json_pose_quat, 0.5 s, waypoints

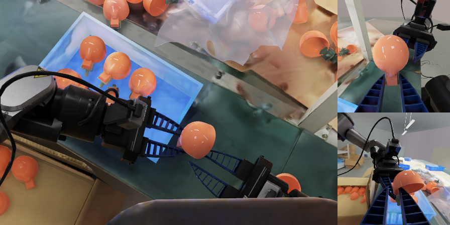R 255 -49 213, 53 84 8, 83 -54 12, 20. L 292 -22 180, -25 -94 -24, -97 24 8, 26. Camera 122 5 930, 29 -1 -96, -2 -100 0
{"right": {"position": [0.255, -0.049, 0.213], "rotation": [0.316, -0.571, -0.362, -0.665], "gripper": 0.020}, "left": {"position": [0.292, -0.022, 0.180], "rotation": [0.502, 0.505, -0.605, 0.357], "gripper": 0.026}}

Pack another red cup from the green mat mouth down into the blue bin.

{"right": {"position": [0.214, -0.183, 0.142], "rotation": [0.116, -0.745, -0.368, -0.544]}, "left": {"position": [0.336, 0.021, 0.154], "rotation": [0.328, 0.459, -0.796, 0.220], "gripper": 0.000}}
